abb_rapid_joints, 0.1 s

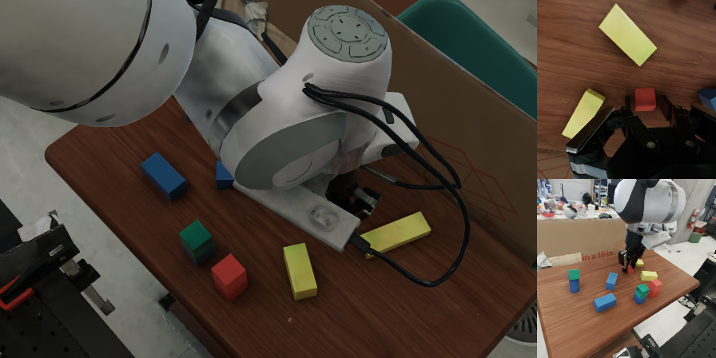R joints 8 45 -8 -106 11 151 -23, 627 -3 14, 0 0 -100, -27 96 0, 48. Camera 328 -243 792, 31 36 -88, 75 -66 0
MoveAbsJ [8.1,44.7,-8.5,-106.3,11.0,150.7,-22.7], vmax, fine, tool0;
g_MoveTo 48.4;

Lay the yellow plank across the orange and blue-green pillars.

MoveAbsJ [8.9,39.2,-9.4,-110.1,10.4,149.0,-22.0], vmax, fine, tool0;
g_MoveTo 48.7;
